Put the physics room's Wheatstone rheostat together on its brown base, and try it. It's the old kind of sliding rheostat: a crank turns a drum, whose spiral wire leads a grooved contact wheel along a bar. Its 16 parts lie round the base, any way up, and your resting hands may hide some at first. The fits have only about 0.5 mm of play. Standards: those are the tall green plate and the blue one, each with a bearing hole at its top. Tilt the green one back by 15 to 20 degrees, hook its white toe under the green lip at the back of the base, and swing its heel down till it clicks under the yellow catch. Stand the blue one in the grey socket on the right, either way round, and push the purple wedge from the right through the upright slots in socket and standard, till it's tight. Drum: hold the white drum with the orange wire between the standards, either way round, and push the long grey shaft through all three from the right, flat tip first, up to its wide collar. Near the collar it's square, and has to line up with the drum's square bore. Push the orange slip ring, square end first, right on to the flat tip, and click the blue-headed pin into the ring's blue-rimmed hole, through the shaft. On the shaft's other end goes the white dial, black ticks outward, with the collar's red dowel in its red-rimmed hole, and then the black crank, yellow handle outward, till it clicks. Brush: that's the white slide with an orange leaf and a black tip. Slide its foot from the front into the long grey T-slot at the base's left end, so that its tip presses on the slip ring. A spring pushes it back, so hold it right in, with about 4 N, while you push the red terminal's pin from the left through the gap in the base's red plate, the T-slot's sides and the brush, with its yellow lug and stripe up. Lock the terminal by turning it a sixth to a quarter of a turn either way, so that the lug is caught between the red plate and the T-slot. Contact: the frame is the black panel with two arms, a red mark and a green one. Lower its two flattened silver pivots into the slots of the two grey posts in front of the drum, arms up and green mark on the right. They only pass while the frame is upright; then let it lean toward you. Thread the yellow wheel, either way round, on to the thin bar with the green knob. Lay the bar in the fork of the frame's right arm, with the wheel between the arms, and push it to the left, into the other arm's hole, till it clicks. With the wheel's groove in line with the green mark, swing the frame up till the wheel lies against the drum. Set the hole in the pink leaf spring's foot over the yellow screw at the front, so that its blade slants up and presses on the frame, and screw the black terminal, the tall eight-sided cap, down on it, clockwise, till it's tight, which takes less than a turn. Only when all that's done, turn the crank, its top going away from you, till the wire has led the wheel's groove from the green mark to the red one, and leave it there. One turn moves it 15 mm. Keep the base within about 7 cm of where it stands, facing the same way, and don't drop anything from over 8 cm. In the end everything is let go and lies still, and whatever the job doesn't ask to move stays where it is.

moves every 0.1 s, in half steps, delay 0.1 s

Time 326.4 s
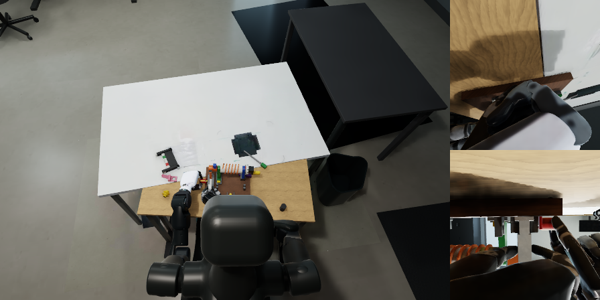C558 R482805382501525597400498501015e569791323 L472813394567572517501476597019e453807299

R507510504 L501508496532500498490
R507510504 L500508497531500499490
R509510505 L501508496531500499490
R509510505 L500506497531500499490
R507510504 L500508497531500499490
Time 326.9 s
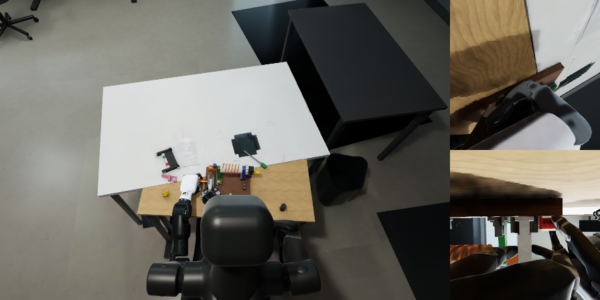C558 R482805382501525597400498501015e569791323 L472813394568563537500450587019e452810289

R507510504 L500508497531500499490
R509510505 L500506497518500501490e481502485
R509510505 L500506497506500503490e481500493
R507510504
R507510504
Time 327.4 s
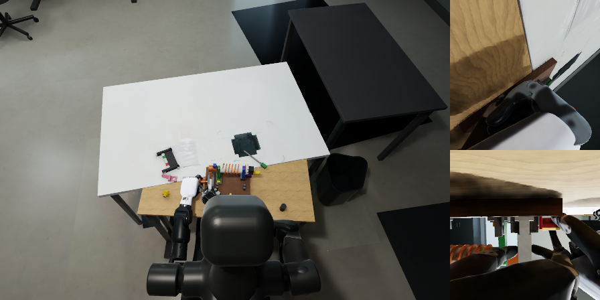C558 R482805382501525597400498501015e569791323 L472813394569556547499436577019e450811286

R509510505
R509510505
R507510504
R507510504
R506504503 L501500499500500500528
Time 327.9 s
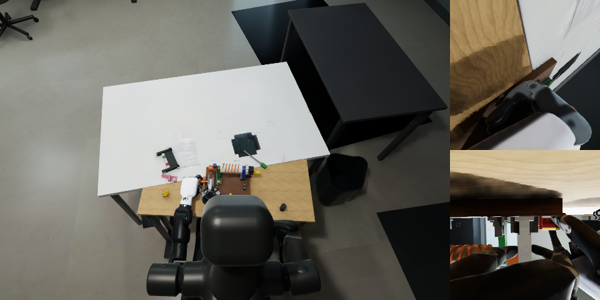C558 R482805382501525597400498501015e569791323 L472813394568556547499436577019e450811286

R501500501 L501500499500500500528
L500500500500500500517
R503500503499502499525 L492500500483498500505
R503502503499502501525 L492500500468498502500e486496520
R503500503499502501515 L493492502462498502500e487492534
